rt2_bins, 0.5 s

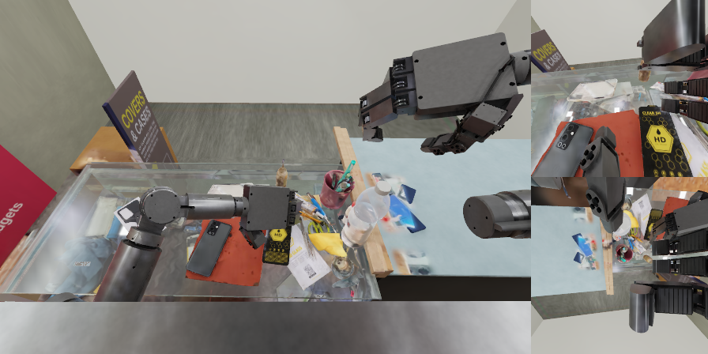R 385 -253 361, 20 -16 -97, -63 -78 0, 61, tips -59 -57 143, -75 -126 141, -52 -147 140, -6 -90 64. L 389 6 86, 43 41 -81, 57 -82 -11, 96, tips -59 61 142, -80 167 130, -59 194 128, -11 105 32. Base. Head 0 50. Camera 58 -1 632, 64 0 -77, 0 -100 0

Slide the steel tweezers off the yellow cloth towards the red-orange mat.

0 128 128 128 128 128 128 126 128 128 128 128 128 128 128 128 128 128 128 128 128 128 128 128 128 128 60 128 128 128 128 128 128 128 128 128 128 128 128 126 109 127 128 128
